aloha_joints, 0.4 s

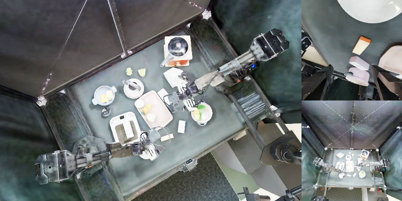R joints -2 -8 34 9 39 5, -11 -102 124, -8 41 -91, -97 18 17, 49. L joints -20 -7 47 8 6 -36, -132 93 89, -21 -66 -72, 95 3 -31, 61. Camera -83 119 1127, 16 -10 -98, -49 -87 0
[-0.347, -0.120, 0.820, 0.143, 0.102, -0.634, 1.00, -0.038, -0.146, 0.601, 0.163, 0.687, 0.083, 0.80]

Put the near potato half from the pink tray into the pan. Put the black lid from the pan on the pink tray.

[-0.380, -0.066, 0.722, 0.259, 0.315, -0.889, 1.00, -0.211, -0.187, 0.433, 0.236, 0.987, -0.278, 0.79]
